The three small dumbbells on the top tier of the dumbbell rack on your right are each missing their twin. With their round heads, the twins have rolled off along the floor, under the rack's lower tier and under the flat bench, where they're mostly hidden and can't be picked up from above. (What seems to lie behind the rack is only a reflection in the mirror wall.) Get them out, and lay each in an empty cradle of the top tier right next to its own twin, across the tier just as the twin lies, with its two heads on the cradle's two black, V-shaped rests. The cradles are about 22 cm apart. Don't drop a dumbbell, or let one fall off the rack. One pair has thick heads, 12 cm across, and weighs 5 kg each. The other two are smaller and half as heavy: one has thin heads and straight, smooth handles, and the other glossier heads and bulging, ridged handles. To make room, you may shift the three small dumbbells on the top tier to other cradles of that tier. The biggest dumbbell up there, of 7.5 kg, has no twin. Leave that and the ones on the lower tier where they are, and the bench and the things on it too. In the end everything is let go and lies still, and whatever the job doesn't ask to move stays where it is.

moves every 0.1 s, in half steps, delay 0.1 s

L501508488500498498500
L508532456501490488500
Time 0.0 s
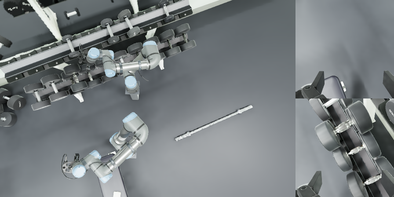C578 R361833399452587504505498600088 L352834192451587502505500600088

L524568405503478476500
L548606360506466462500
L580634326508458452500
L618654311511452439500
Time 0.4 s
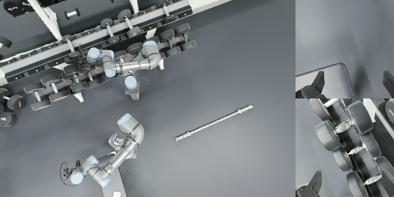C578 R361833399452587504505498600088 L359851169470595497487498599088

L662666311517448433500
L707670329525446427500
L646608400520466453500
L667600421524468451500
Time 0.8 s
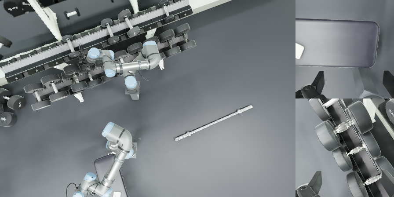C578 R361833399452587504505498600088 L391879139511599507456499590088

L705606435532466447500
L682592446528470453500
L685580476534474456500
L710578499542474454500
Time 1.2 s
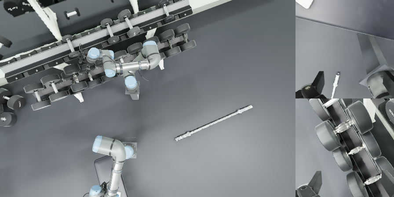C578 R361833399452587504505498600088 L420894130534590526442499581088

L779596518559468441500
L756576547562476451500
L729562566562482461500
L702550577561486473500
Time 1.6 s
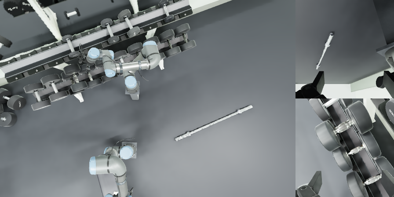C578 R361833399452587504505498600088 L469909136552558563427492568088

L670542579555490482500
L637534576548492490500
L605528565538496494500
L574522551528496499500
